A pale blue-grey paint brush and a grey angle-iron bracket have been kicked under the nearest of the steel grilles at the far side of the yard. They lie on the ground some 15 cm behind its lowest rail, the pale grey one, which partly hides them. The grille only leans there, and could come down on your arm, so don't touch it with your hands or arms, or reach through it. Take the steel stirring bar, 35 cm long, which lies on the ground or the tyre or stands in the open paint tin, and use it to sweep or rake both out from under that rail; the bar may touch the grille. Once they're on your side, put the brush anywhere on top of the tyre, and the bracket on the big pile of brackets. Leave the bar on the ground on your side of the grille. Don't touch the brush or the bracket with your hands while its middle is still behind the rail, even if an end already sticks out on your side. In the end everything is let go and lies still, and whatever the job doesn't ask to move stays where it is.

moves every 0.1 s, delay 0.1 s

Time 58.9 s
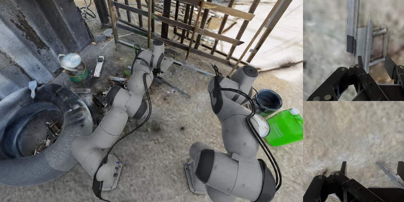C562 R601731373498599514401500486084e555635258 L506777454500600500440500420043e464684345

hold
hold
hold
hold
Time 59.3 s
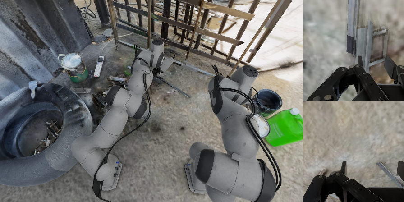C562 R601731373499599514401501486084e555635258 L506777454500600500440500420043e464684345

hold
hold
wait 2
L500515500500501500493
L500527500500501500493
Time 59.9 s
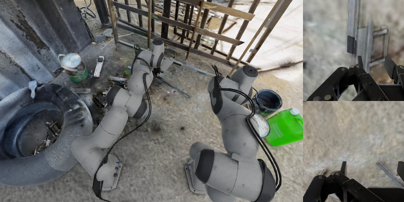C562 R601731373499599514401501486084e555635258 L507777454500600500440500420042e464685345

L500535500500501500495
L501529502
L503525504
L504520506
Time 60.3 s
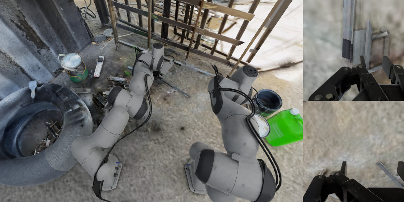C562 R601731373499599514401501486084e555635258 L506785453499600497440497420036e464688346

L504517506503501498500
L504516506503501498500
L503514505
L503513505
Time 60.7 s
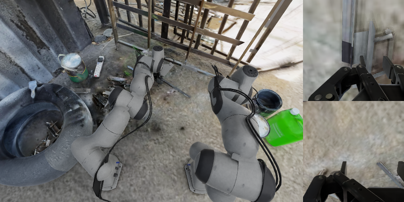C562 R601731373499599514401501486084e555635258 L506791453499600498440498420036e465691347

L503511505
L503511505
L504511505
L504508505
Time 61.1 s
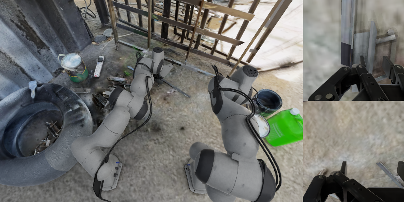C562 R601731373499599514401501486084e555635258 L506794453499600498440498420036e465693347

L504505505
L504503505
L504501505
L503501503
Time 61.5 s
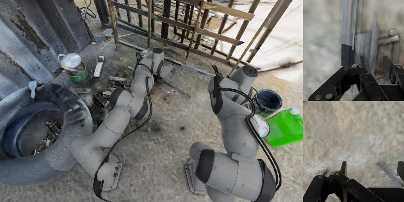C562 R601731373499599514401501486084e555635258 L506795454500600499440499420036e465693348

L501501502
hold
hold
L500501499500500500464
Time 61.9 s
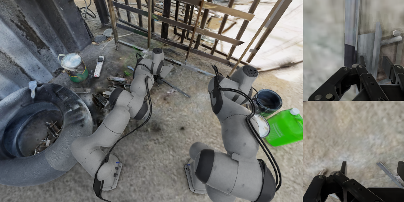C562 R601731373499599514401501486084e555635258 L507795455501600500439500420036e465694348

L500501499500500501464
L500501499500500501467
L499501499500500501476
L499501500500500501485
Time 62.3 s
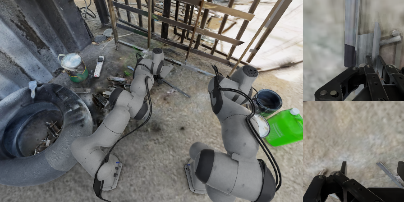C562 R601731373499599514401501486084e555635258 L507795455501600500439500421014e465694348

L499501499500500501488
L499501499500500501488
L499501499500500501488
L499501499
L499501499
L499501499
L499501499
L499501499
L499501499
L499501499
L499501499
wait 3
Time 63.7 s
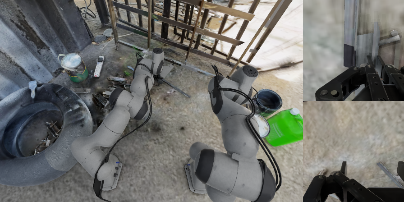C562 R601731373499599514401501486084e555635258 L507795455500600500439500421013e465693348

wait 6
L496474496
L494447493
L481427487498498500490
L469412480496496500491
L446417469493492501495
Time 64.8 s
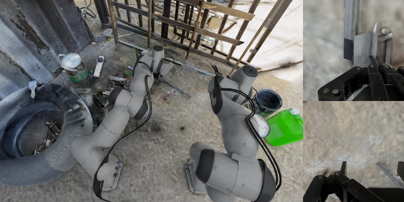C562 R601731373499599514401501486084e555635258 L505786455498600501439500421005e464688346

L429428460491490501495
L418441454489488502495
L414449449488488501495
L414457447488487501495
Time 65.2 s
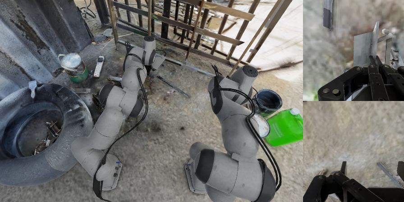C562 R601731373499599514401501486084e555635258 L484768450494600494447492415005e458672341

L415461446488487500495
L416472446489487500495
L417481446489487500495
L417490446489488500495
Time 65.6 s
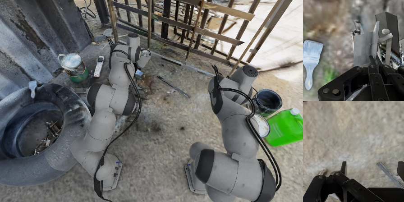C562 R601731373499599514401501486084e555635258 L456761440490598483460480411005e450661337

L418495446490488499495
L424501449491489499495
L429505452491490498495
L453513463494493497495
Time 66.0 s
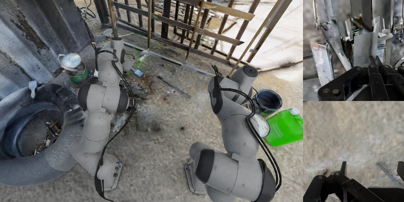C562 R601731373499599514401501486084e555635258 L429764428488595471474469409005e443656336

L473519474496496497495
L492520485499499496495
L503520494501501496495
L507517498502502496495
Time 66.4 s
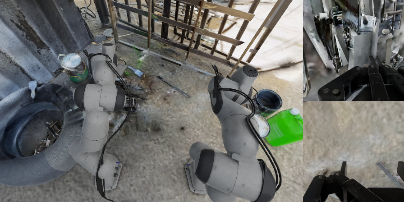C562 R601731373499599514401501486084e555635258 L417771420489593465480464409005e440656337

L507514501502502495495
L506510501502501495495
L506507502502500495495
L506504502502500494495
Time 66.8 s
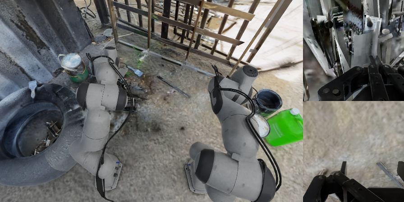C562 R601731373499599514401501486084e555635258 L417777420487593465479463409005e442657339

L506505502502500494495
L506505502502500494496
L506505502502500494496
L506504502502500494530
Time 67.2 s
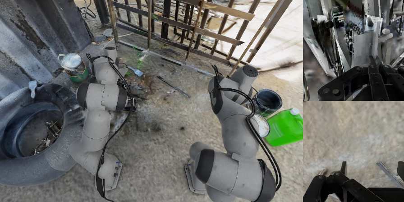C562 R601731373499599514401501486084e555635258 L417778420488593465479463409005e442658339

L506504502502500495530
L506504501502500495528
L506502501502500495519
L506500501502500494510
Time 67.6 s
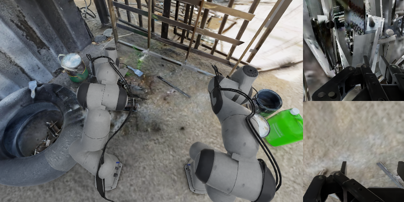C562 R601731373499599514401501486084e555635258 L417779420487593465479463410028e442658339

L506498501502499494500
L507498501502499494500
L507497501502500494500
L507497501502500494500
L507497501502500494500
L507497501502500494500
L507497501502500494500
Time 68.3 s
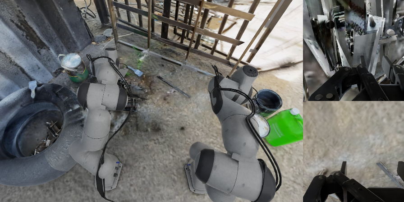C562 R601731373499599514401501486084e555635258 L417779420488593465479463409034e442658339

L505497500502500495500
L504496499501500496500
L503496498
L503496498
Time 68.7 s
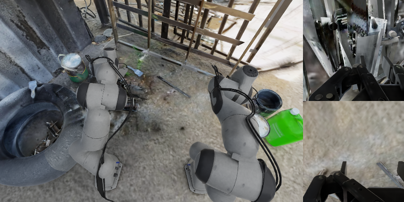C562 R601731373499599514401501486084e555635258 L418780421491594466478465409034e441658340

L503496498
L503496498
L503496498
L503496498
L503496498
L502497497
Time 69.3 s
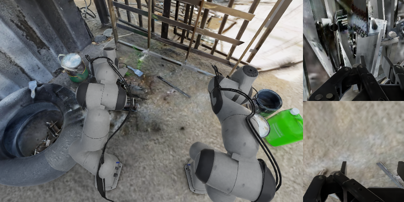C562 R601731373499599514401501486084e555635258 L418779421491594467477465409034e441658339

L501498497
L500499498
hold
hold
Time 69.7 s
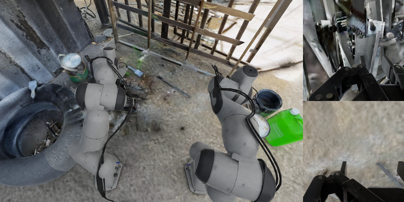C562 R601731373499599514401501486084e555635258 L419778420492594467477466409034e440657339

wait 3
L501473504
L503444510
L512430528505504499500
L519426545511508499500
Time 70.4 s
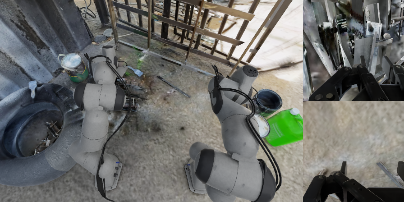C562 R601731373499599514401501486084e555635258 L420772422494595468476467409034e439655337

L528449560517514498500
L537473568520518498500
L542494575523520498500
L545506579525521497500
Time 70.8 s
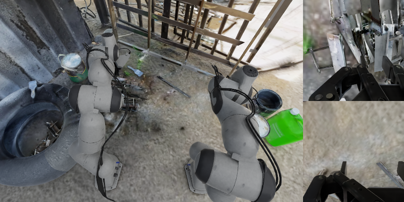C562 R601731373499599514401501486084e555635258 L430755439497599487463487408034e438652334

L545515582524520497500
L543522584523519497500
L536535576516514498509
L531547568511510499509
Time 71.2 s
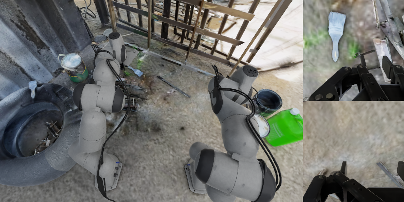C562 R601731373499599514401501486084e555635258 L445756460503599513445513417035e440656337

L523550556506505501511
L519550547503503502500
L515543539501502502506
L514536533
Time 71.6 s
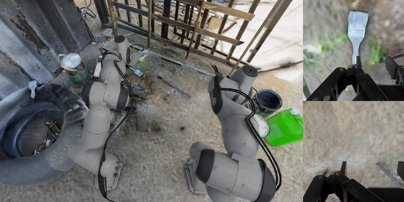C562 R601731373499599514401501486084e555635258 L452767472505598519441518421047e442666346

L512530528
L510526523
L509524519
L509522516
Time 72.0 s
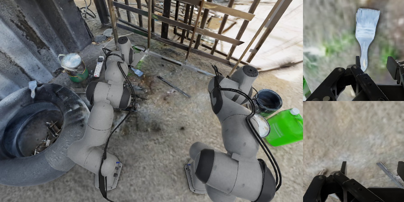C562 R601731373499599514401501486084e555635258 L454773478505598521440519423050e443675351

L508519512
L507516508
L506513506
L506512504
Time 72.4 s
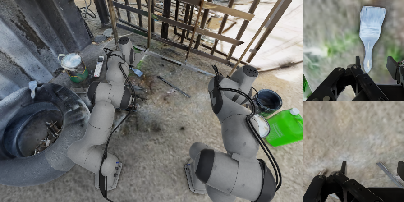C562 R601731373499599514401501486084e555635258 L455776481505598522439520423050e443678353

L505512503
L505512502
L505513502
L505513502
L505513502
L505513502
L506513502
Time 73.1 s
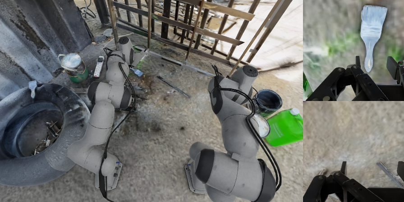C562 R601731373499599514401501486084e555635258 L455776481505598522440520423050e443679353

L505510503
L504505504
L503501504
L503498504
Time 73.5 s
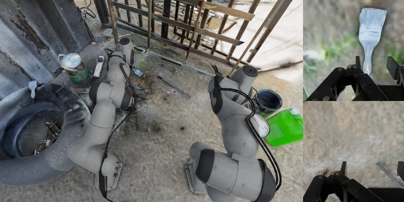C562 R601731373499599514401501486084e555635258 L456779481504598520440518422050e444681354

L503498504
L503498503
L502499503
L502499503
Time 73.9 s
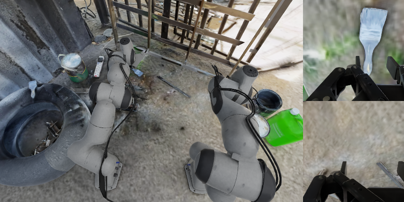C562 R601731373499599514401501486084e555635258 L456779481504598520440518422050e443681354

L502499503
L503499503
L503499503
L503499503
L503499503
L503499502
L502500502
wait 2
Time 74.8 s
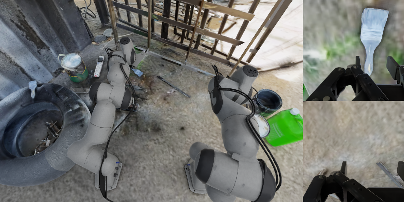C562 R601731373499599514401501486084e555635258 L456779481504598520440518422050e444682354

hold
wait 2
L499514504
L498526506
L497534508499500501500
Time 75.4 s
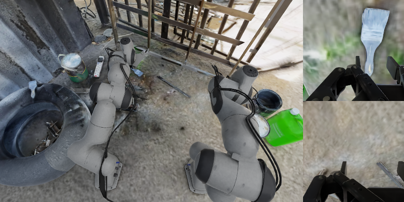C562 R601731373499599514401501486084e555635258 L456780482504598519440518422050e444683355

L497528508
L499524509
L501519508
L502516507
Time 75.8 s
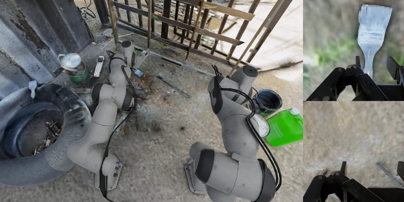C562 R601731373499599514401501486084e555635258 L455789482503598518440516422050e443689357

L502514506
L502512506
L501511506
L501510507
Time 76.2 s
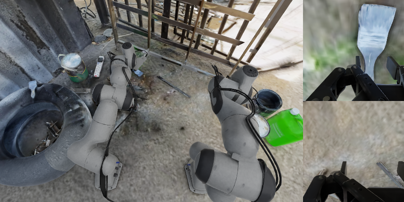C562 R601731373499599514401501486084e555635258 L455793483503598517440515422050e443693358

L501509507
L501509507
L502507506
L502504505
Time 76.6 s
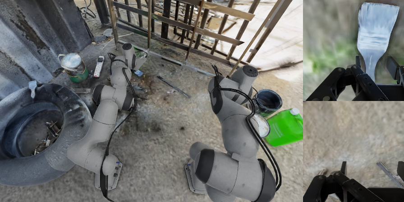C562 R601731373499599514401501486084e555635258 L455796483503599517440515422050e443695359

L502502505
L502500505
L501499505
L501500504
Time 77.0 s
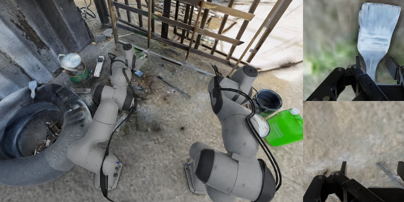C562 R601731373499599514401501486084e555635258 L455797484503599517440515422050e443696359

L501500504
L501500504
L501500504
L501500504
L501500504
L501501503
L500501503
L500501502
L500500502
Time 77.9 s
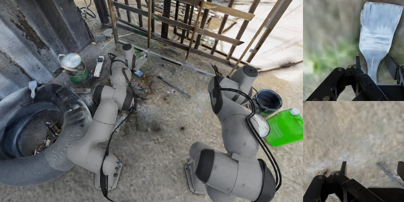C562 R601731373499599514401501486084e555635258 L456797484503598518440516422050e442697359

L501500502
L501500502
L501500502
L500500502
hold
L500500501500500500460
L500501501500500500460
L500501501500500500460
L500501500500500500463
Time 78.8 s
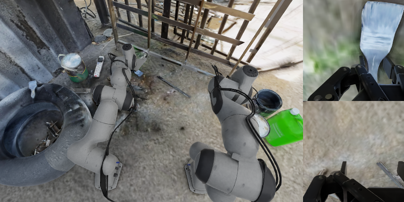C562 R601731373499599514401501486084e555635258 L456797485503598518440517422037e442697359

L500501500500500500464
L500501500500500500464
L500501500500500500464
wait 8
L496481495
L491461490
L485442482
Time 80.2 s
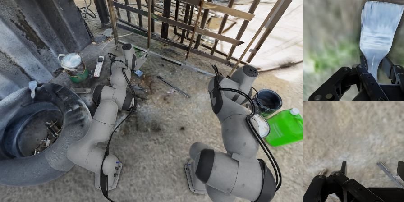C562 R601731373499599514401501486084e555635258 L456796485504598519440517422036e442695359

L479427474
L471426461498502501490
L467430449496504502490
L462440437494505502490
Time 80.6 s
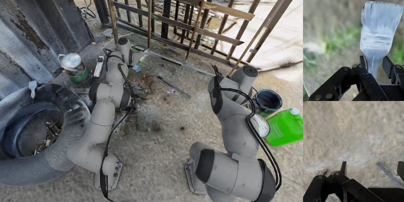C562 R601731373499599514401501486084e555635258 L451779485505598522441520422036e441684356

L459448428493505502490
L456451422493506502490
L454452418493506502490
L453450415493506501490
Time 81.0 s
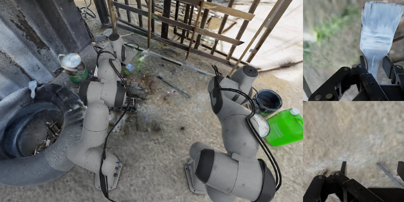C562 R601731373499599514401501486084e555635258 L439764474503598519439517423036e437666347

L453449412493506501490
L452447410493507500490
L452446409493507500490
L452448407493507499490
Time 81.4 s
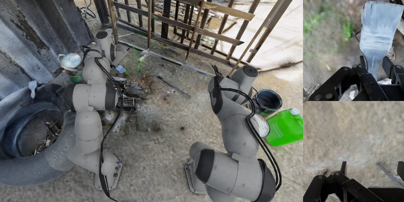C562 R601731373499599514401501486084e555635258 L423749458501599516435513425036e431650334

L451450405494507499490
L450455404494507498490
L450460403494508498490
L449466402494508498490
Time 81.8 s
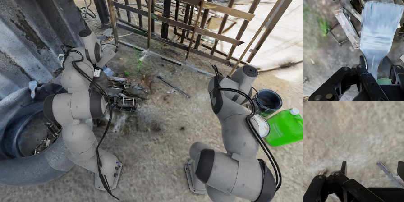C562 R601731373499599514401501486084e555635258 L406734440499599512432508427036e422639317

L449471402494508498490
L450478402495508497490
L451482403495508497490
L452488403495508497490
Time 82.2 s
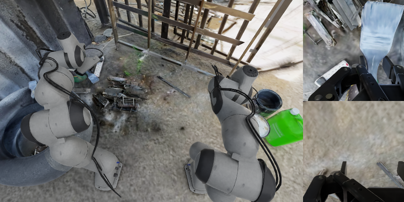C562 R601731373499599514401501486084e555635258 L386724418498600507429504429036e413633299

L453492404495509497490
L454496406496509497490
L454498407496509496490
L461509416497509496490
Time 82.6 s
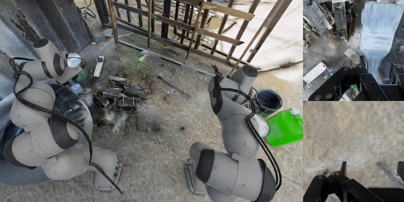C562 R601731373499599514401501486084e555635258 L366719395497600503426499432036e407632282

L468518424497508496490
L486531445498507496490
L501540462498507496490
L511541479499506496490
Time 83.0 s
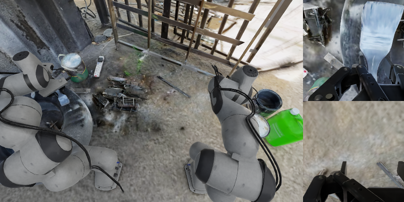C562 R601731373499599514401501486084e555635258 L352721377497600500425498434036e405633271

L513540488500506497490
L512535491500505498490
L510531491500505498490
L510527492500504498490
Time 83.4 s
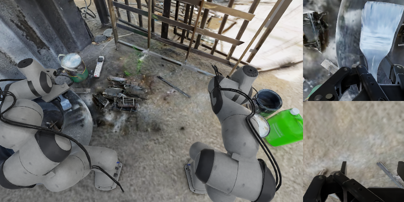C562 R601731373499599514401501486084e555635258 L352729375498600500424498435036e405633271

L509524492500504497490
L509521492500504497490
L509520492500504497490
L510517492500504497490
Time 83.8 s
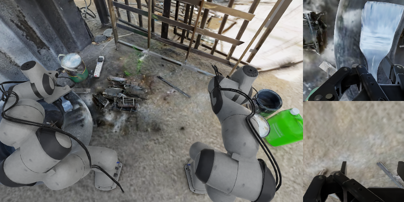C562 R601731373499599514401501486084e555635258 L352733375498600499424498435036e405633272

L510514492501504497490
L511512493501504497490
L511511492501504497490
L511511492500504497490
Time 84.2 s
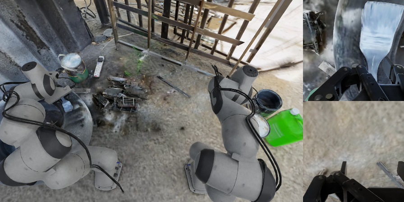C562 R601731373499599514401501486084e555635258 L352735375497600499424498435036e405633273

L511511492500504497490
L511511492500504497490
L511511492500504497490
L511511492500504497490
L510509493501504497490
L508505495501503498490
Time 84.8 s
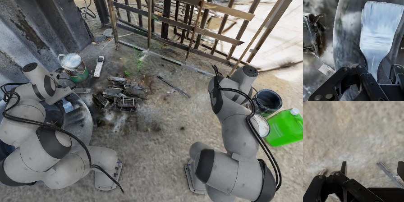C562 R601731373499599514401501486084e555635258 L353737374498600499423498437036e405633273

L507502496
L507500496
L506500497
L505499497
